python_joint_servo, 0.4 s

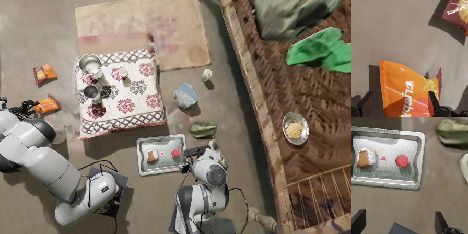R joints 17 -49 9 -161 8 112 -7, 259 -138 381, 0 0 -100, 46 -89 0, 88. L joints 51 55 24 -96 -70 118 50, 316 820 47, 54 -25 -80, 74 -31 60, 70. Camera 289 115 1386, 17 -10 -98, 28 -95 15
right.servo_j([0.304, -0.855, 0.163, -2.802, 0.133, 1.947, -0.129])
right.gripper.move(0.088)
left.servo_j([0.882, 0.954, 0.415, -1.668, -1.222, 2.061, 0.871])
left.gripper.move(0.070)

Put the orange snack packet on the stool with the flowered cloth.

left.servo_j([0.873, 0.971, 0.404, -1.673, -1.246, 2.108, 0.887])
